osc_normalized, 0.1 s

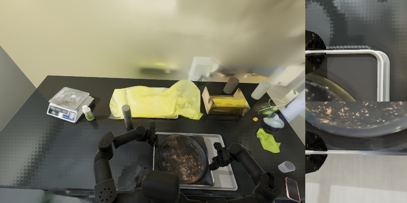R 322 -429 54, -10 10 -99, 5 -99 -10, 5. L 467 45 63, 9 -11 -99, 5 -99 11, 5. Camera -42 39 1235, 65 4 -76, 9 -100 2

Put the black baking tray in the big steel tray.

[0.006, -0.022, -0.005, 0.000, 0.000, 0.000, 1.00, 0.003, -0.019, -0.003, 0.000, 0.000, 0.000, 1.00]
